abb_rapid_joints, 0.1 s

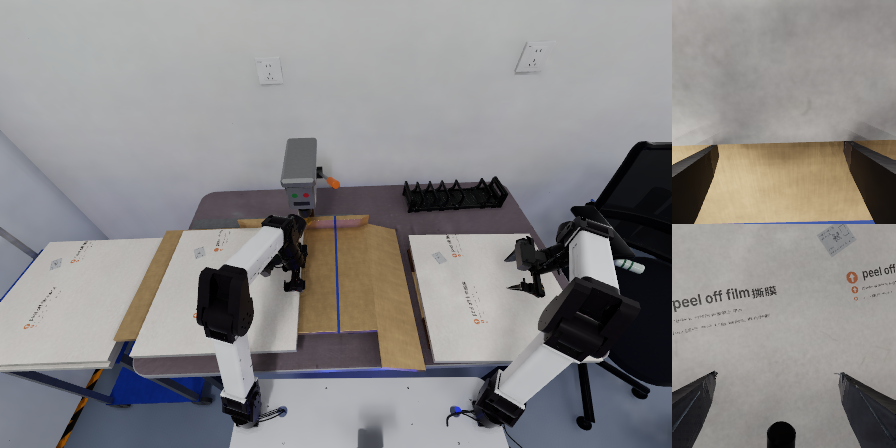R joints -35 103 92 -78 -25 -113, 319 -430 143, 23 35 -91, 96 -23 15, 84. L joints -15 108 89 -68 7 -107, 349 184 88, -1 -14 -99, 100 3 -1, 87. Camera -119 55 863, 67 2 -75, 0 -100 -3
T_ROB_R: MoveAbsJ [-34.7,102.6,91.8,-78.2,-25.0,-112.8], vmax, fine, tool0;
T_ROB_R: g_MoveTo 83.8;
T_ROB_L: MoveAbsJ [-15.1,108.0,89.0,-68.0,6.9,-106.7], vmax, fine, tool0;
T_ROB_L: g_MoveTo 87.2;

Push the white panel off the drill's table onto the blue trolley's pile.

T_ROB_R: MoveAbsJ [-36.8,105.4,94.6,-79.9,-21.1,-117.6], vmax, fine, tool0;
T_ROB_R: g_MoveTo 84.2;
T_ROB_L: MoveAbsJ [-10.4,107.1,86.4,-69.1,-2.2,-102.9], vmax, fine, tool0;
T_ROB_L: g_MoveTo 87.8;
